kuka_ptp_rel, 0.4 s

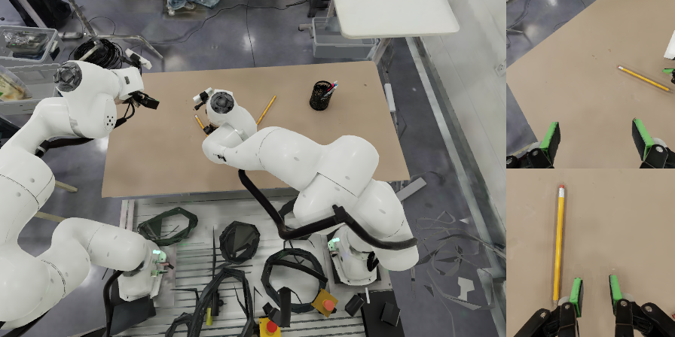R joints 97 29 -50 -116 20 153 2, 472 83 53, 35 12 -93, 57 -81 11, 30. L joints -19 -36 7 -149 0 145 23, 469 304 261, 48 -17 -86, -54 -83 -13, 80. Camera -164 -13 1057, 40 -3 -92, -7 -100 0

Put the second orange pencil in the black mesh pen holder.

R: PTP_REL {A1 12.44, A2 2.68, A3 -6.19, A4 -5.23, A5 7.49, A6 12.03, A7 9.03}
R: GRIP(30.0)
